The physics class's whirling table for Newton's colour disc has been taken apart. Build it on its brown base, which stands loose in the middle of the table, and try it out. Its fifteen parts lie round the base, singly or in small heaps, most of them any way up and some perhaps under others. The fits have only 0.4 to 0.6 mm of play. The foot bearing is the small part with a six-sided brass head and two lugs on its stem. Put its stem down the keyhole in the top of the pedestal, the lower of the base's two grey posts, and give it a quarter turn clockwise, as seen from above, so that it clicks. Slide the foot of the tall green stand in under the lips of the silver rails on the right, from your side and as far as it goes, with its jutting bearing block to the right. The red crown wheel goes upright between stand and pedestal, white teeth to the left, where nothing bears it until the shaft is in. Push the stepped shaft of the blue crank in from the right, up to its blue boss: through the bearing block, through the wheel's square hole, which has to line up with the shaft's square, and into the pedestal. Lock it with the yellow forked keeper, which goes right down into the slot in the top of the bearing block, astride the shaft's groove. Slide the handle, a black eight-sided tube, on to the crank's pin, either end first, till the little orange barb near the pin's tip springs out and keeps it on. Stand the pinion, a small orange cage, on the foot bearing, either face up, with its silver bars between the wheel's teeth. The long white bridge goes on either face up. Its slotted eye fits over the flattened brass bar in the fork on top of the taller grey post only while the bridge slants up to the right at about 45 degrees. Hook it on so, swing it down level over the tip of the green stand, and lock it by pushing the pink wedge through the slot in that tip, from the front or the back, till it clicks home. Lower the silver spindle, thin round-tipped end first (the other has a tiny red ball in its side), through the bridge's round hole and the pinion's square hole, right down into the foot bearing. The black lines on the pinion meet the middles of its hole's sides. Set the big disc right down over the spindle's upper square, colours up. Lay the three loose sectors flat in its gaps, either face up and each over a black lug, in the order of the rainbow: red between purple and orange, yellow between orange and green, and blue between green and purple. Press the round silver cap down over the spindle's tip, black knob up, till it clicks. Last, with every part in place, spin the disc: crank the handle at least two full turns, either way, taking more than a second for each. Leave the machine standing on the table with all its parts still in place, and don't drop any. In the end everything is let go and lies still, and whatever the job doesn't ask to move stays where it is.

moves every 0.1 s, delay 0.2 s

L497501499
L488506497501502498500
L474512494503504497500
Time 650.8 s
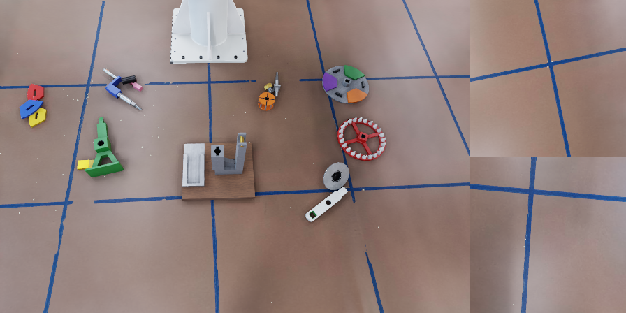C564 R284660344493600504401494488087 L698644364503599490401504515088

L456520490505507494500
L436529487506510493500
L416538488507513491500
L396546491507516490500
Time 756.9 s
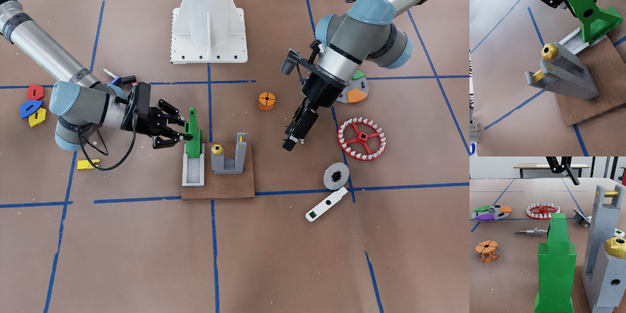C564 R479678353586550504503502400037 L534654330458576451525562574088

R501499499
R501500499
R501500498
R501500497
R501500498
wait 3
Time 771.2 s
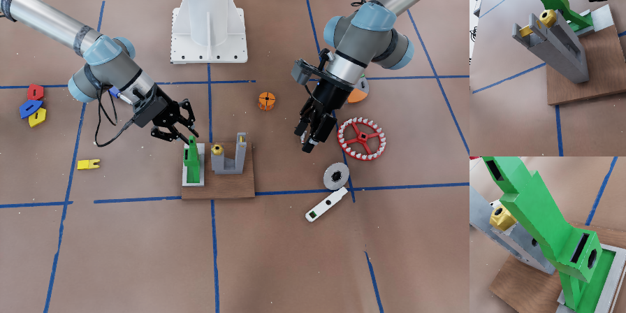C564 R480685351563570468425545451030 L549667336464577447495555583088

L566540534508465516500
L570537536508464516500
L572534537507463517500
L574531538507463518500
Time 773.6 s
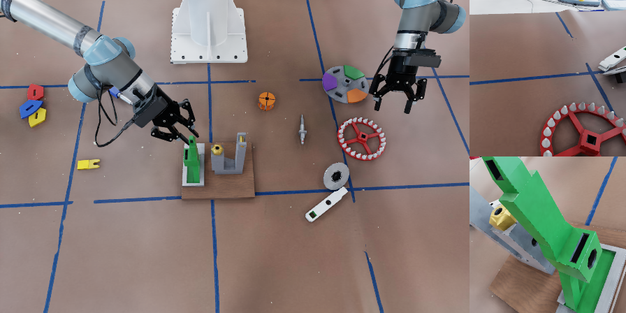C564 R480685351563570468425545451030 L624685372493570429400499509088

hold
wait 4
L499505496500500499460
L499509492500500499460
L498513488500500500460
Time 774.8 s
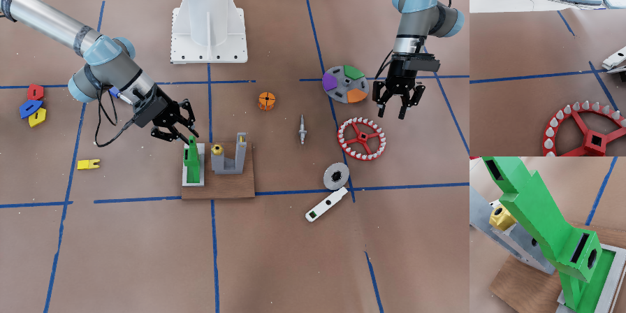C564 R480685351563570468425545451030 L625688370493570429400500509047

L497514486500500500482
L497513486500500500493
L497513487
L497511488
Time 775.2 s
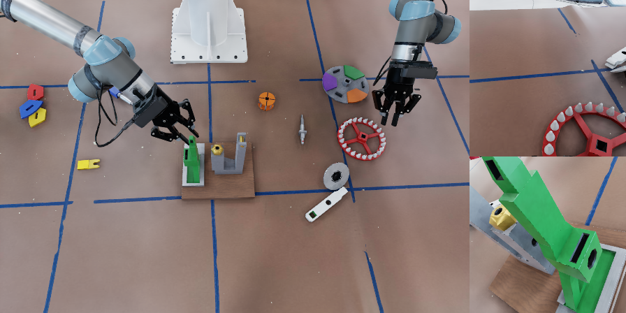C564 R480685351563570468425545451030 L624692367494570429400500509029

L497510489
L498509490
L498508490
L498507491
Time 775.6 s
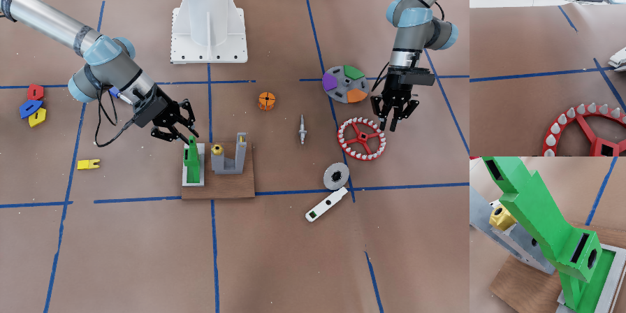C564 R480685351563570468425545451030 L624694365494570429400500509029

L498506491
L498506492
L498505493
L498505494
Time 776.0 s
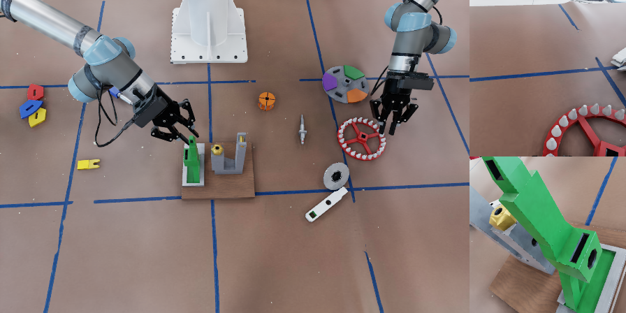C564 R480685351563570468425545451030 L624696363494570429400500509029

L498504494
L498503495
L498503495
L498503495
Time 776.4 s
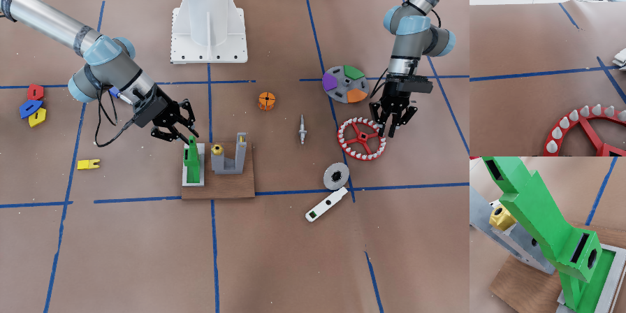C564 R480685351563570468425545451030 L624698361494570429400500509029

L498503495
L498502495
L498502496
L498502496
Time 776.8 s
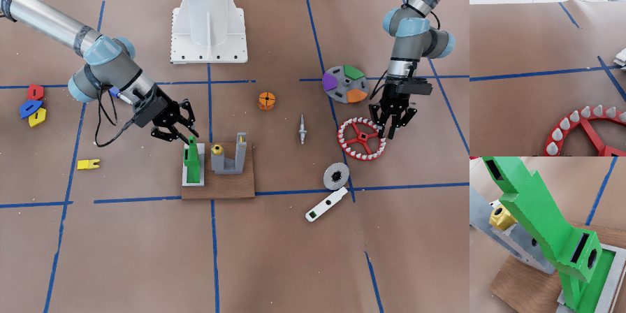C564 R480685351563570468425545451030 L624698361494570429400500509029

L498502496
L498502496
L498502496
L498502496
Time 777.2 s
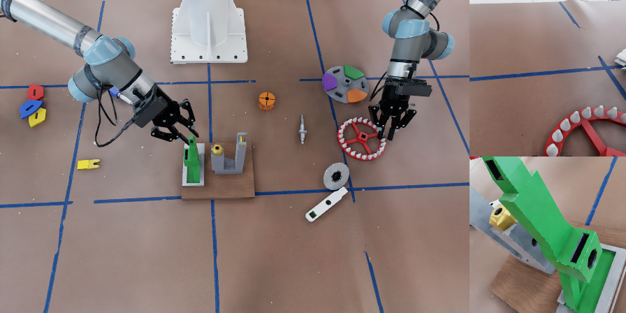C564 R480685351563570468425545451030 L624699360494570429400500509029

L498502496
L498501496
L498501497
L498500498
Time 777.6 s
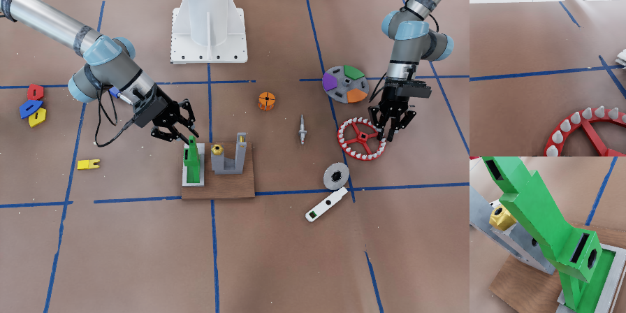C564 R480685351563570468425545451030 L623700359494570429400500509029

L499500498
hold
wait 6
L500500501500500500471
L500500501500500500471
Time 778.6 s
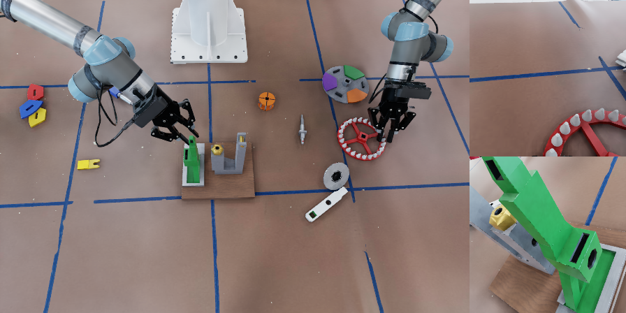C564 R480685351563570468425545451030 L623700359493570429400500509029

L500500501500500500471
hold
L500500501500500500483
L500500501500500500483
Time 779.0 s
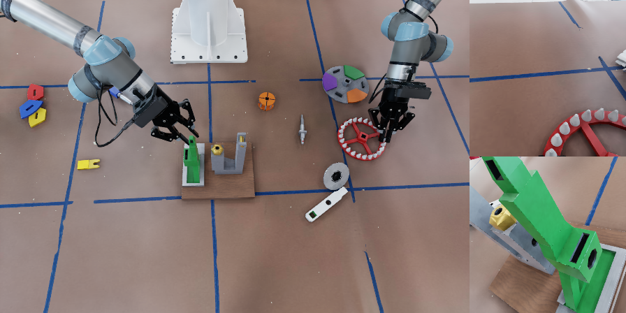C564 R480685351563570468425545451030 L623700359493570429400500509018

L500500500500500500483
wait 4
L500497500
L500494500
L500487500
L501481499
L501471499
L501462499
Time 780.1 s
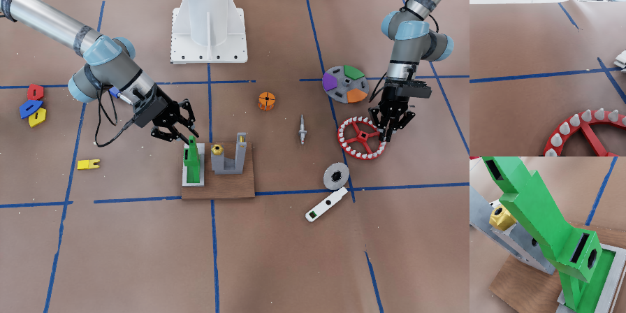C564 R480685351563570468425545451030 L623697359493570429400500509018

L501468500
L501476500
L501486500
L501493500
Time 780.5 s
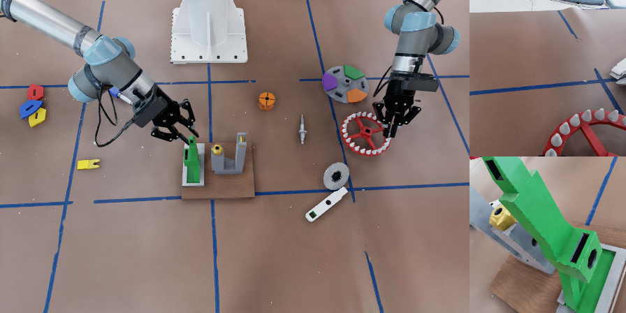C564 R480685351563570468425545451030 L623690359493570429400500509018

L501497500
hold
hold
hold
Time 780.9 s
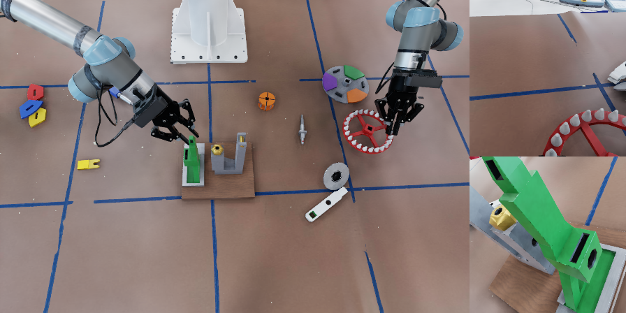C564 R480685351563570468425545451030 L623688359493570429400500509018

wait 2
R497501503500499501500
R490505510500497505500
R478509521500495511500
R463513534501492517500
R447515548501489523500 L498499499
R431515560503485528500 L498499500
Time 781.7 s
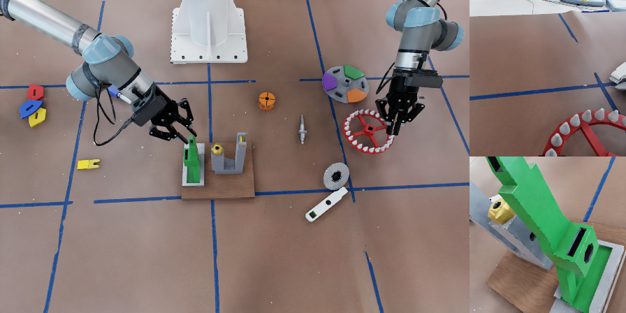C564 R477686353560574469424541449030 L624689359494570429400500509018

R417511570504482532500
R406505577505480535500
R398496581507478536500
R420494563506483528500
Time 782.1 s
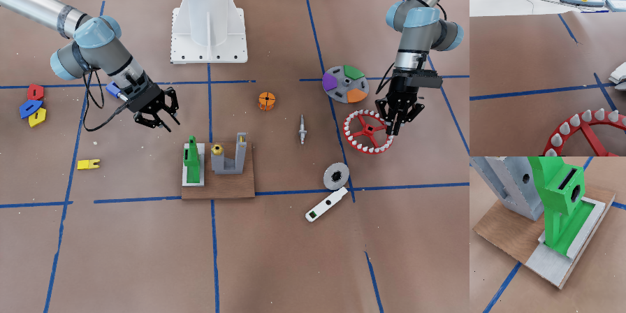C564 R460690368544587477423523440030 L623688359494570429400500509018

R417487563507482527500
R417481562508482526500
R413475562509481526500
R416472559509482525500
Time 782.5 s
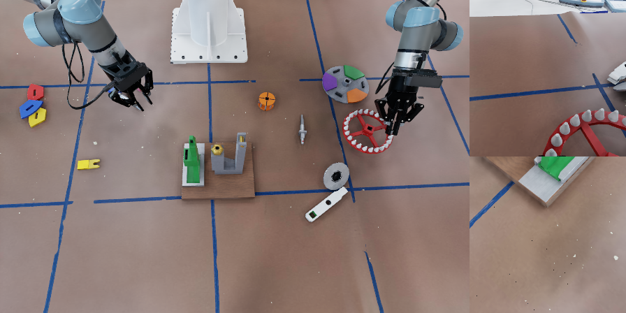C564 R436687386521597489431506428030 L623688359493570429400500509018

R426472551508484522500
R443476539507488516500
R463483526505492511500
R478490515503496506500
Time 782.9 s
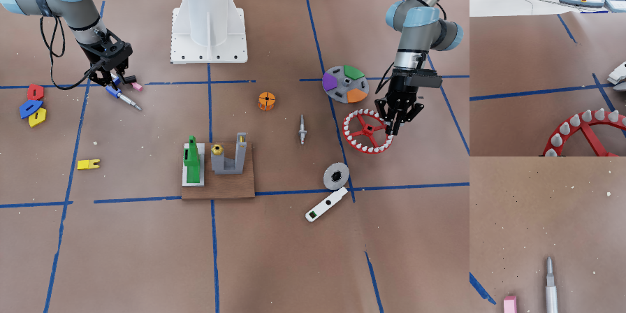C564 R419682397505600496440500420030 L623688359493570429400500509018

R489495508502498503500
R495498504
R498499503
R499500502
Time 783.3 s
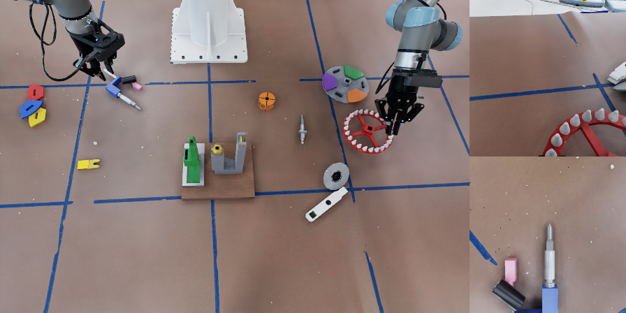C564 R414679400500600499443499418030 L623688359493570429400500509018

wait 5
R501506499
R501512499501500501500
R501518499
R501522499502500502500
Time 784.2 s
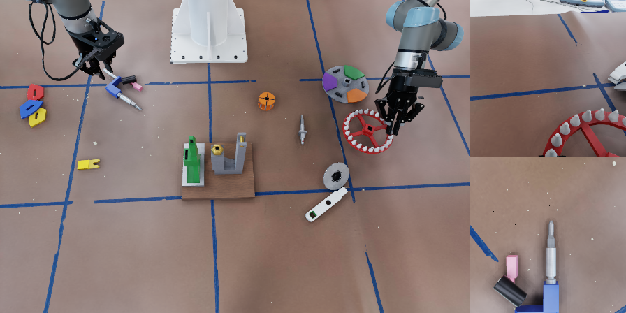C564 R413680401499600499443499418030 L623688359494570429400500509018

R501518499
R501519499
R501518499502500502500
R501519499
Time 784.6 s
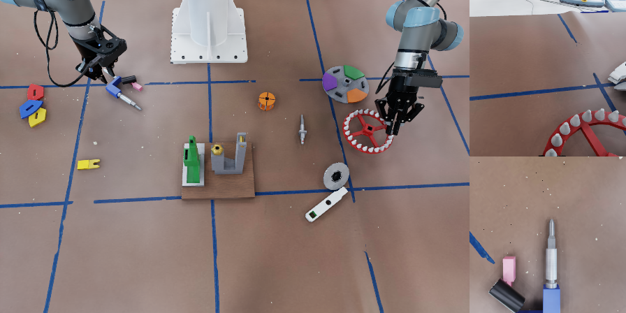C564 R413684401498600501443499418030 L623688359494570429400500509018

R501519499
R501518499501500502500
R501516499
R501514499
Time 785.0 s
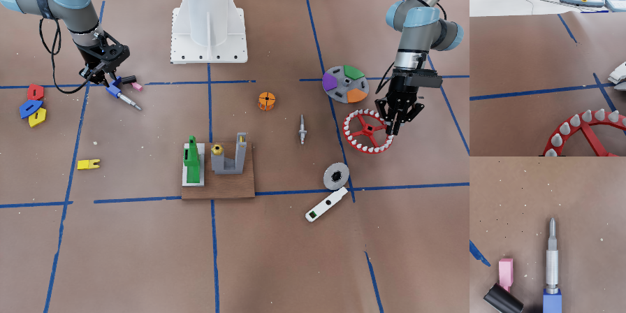C564 R414689400496600502443500418030 L623688359494570429400500509018

R500513499
R500512500
R500511500
R500510500
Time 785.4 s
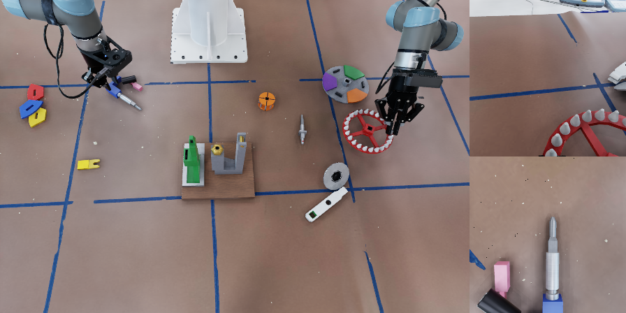C564 R414692400495600502443499418030 L623688359494570429400500509018

R500510499
R500509499
R500508499
R500507500
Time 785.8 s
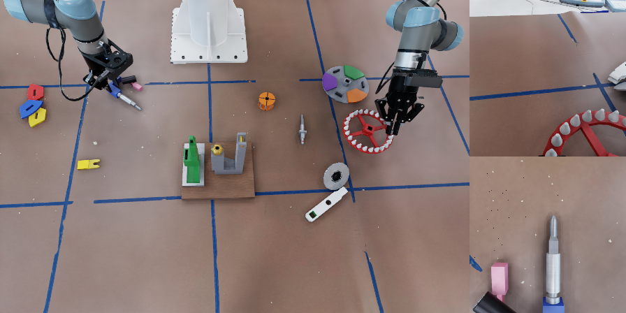C564 R413694401495600502443499418030 L623688359494570429400500509018

R500506500
R501506500
R501505499
R501505499
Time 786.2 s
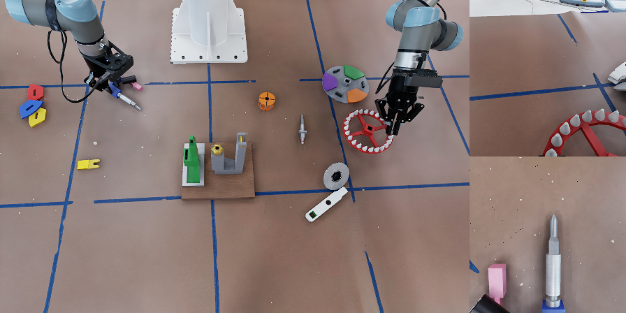C564 R413696401495600502443499418030 L623688359494570429400500509018

R500505499
R500505499
R500505500
R500505500
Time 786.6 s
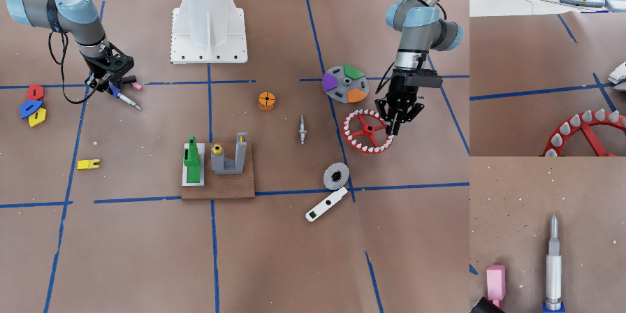C564 R413697401495600502443499418030 L623688359494570429400500509018

R500505500
R500505500
R500505499
R501504499
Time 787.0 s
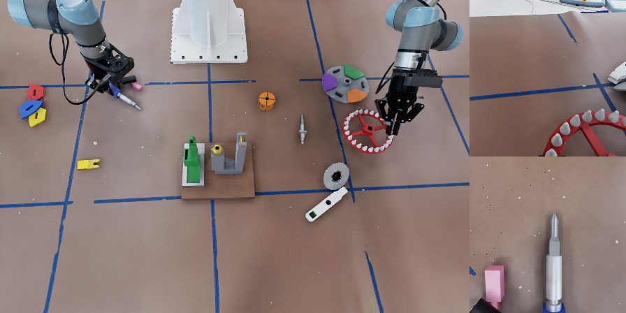C564 R413698401495600502443499418030 L623688359494570429400500509018

R501503499
R501502499
hold
hold
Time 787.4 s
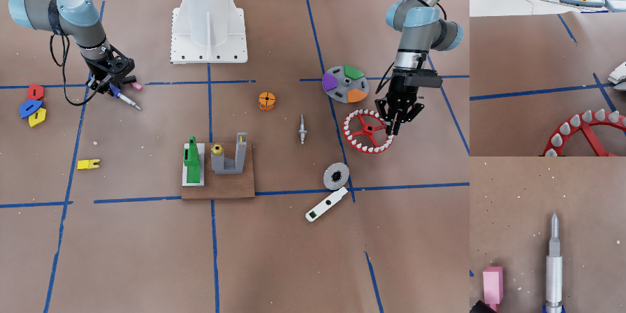C564 R413699401495600502443499418030 L623688359494570429400500509018

hold
R500500500501500500470
R500500500501500500470
R500500500501500500470
hold
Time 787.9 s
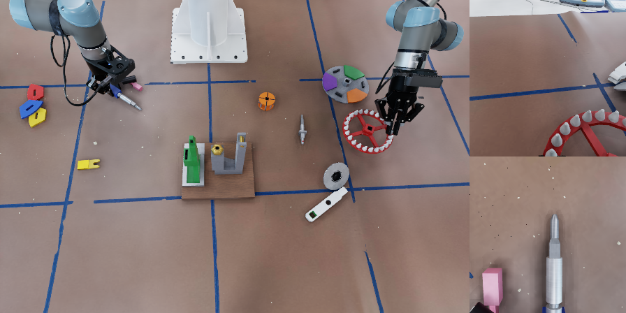C564 R414699401495600503443500418030 L623688359494570429400500509018

R499500499500500500477
R499500500500500500477
R499500500500500500477
hold
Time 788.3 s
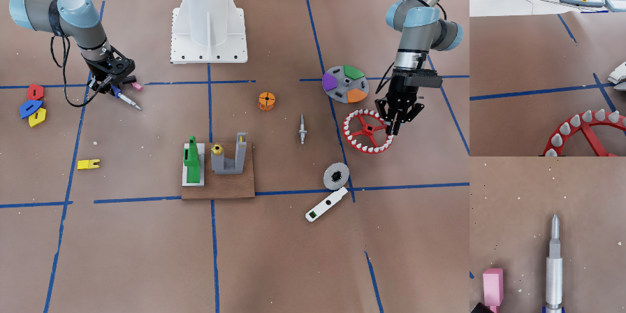C564 R413699401496600503443500418022 L623688359494570429400500509018

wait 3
R500497500
R500494500
R500487500
R501480500
R502465497
R503452494
R504440491
